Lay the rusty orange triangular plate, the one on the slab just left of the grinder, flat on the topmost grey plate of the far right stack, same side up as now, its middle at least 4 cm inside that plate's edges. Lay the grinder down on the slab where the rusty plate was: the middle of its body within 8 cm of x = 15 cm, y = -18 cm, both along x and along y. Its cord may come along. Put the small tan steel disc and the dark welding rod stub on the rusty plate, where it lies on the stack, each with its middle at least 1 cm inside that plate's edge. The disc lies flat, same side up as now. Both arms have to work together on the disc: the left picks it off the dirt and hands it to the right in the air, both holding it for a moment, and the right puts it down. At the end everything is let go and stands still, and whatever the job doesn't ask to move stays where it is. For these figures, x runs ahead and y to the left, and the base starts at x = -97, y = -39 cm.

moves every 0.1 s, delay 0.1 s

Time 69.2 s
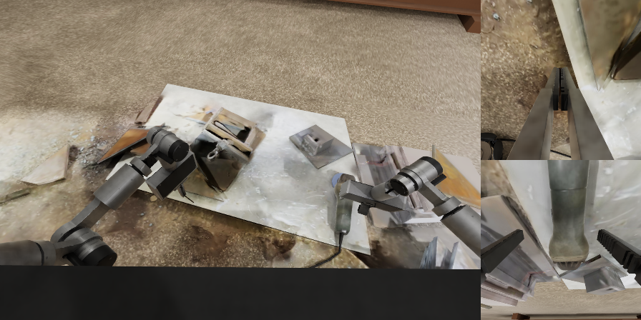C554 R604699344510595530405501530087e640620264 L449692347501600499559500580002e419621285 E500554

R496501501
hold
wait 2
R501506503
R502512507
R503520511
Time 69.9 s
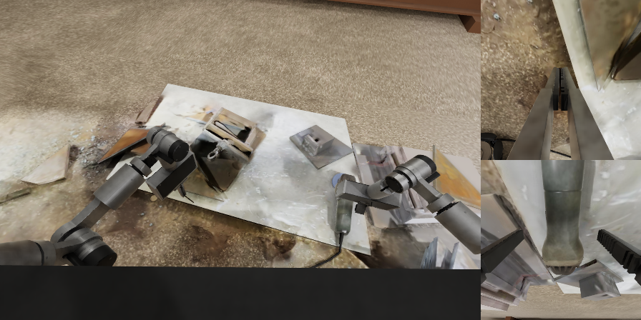C554 R604702345510595529405500530087e637620267 L449692347501600499559500580002e419621285 E500554

R504525515
R503527516
R503527516500499500500
R502521513
R501515509
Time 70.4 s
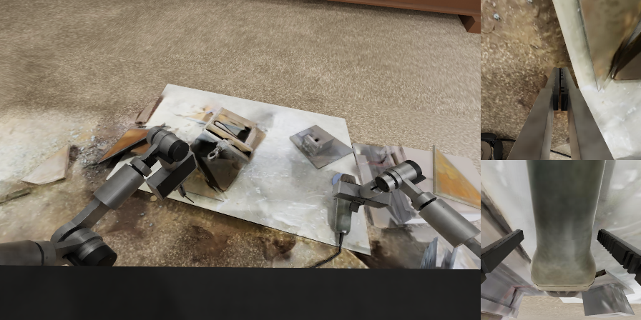C554 R606716353510595529404501529087e632622270 L449692347501600499559500580002e419621285 E500554

R500507505500500500460
R500501501500500500460
R500500500500500500467
R500501500500500500475
R500500500500500500475
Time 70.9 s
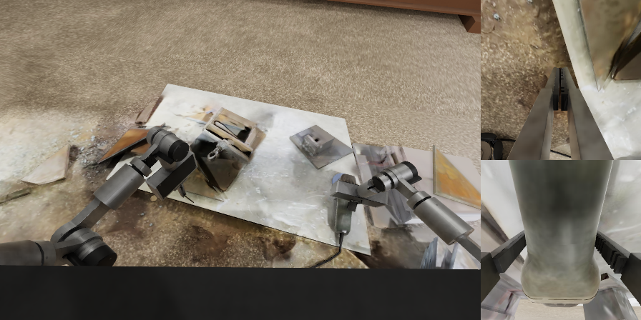C554 R606717354509595529404500529070e630622272 L449692347501600499559500580002e419621285 E500554

R500500500500500500475
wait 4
R500494500
R500487500
R500478501
R498471503
R484474506
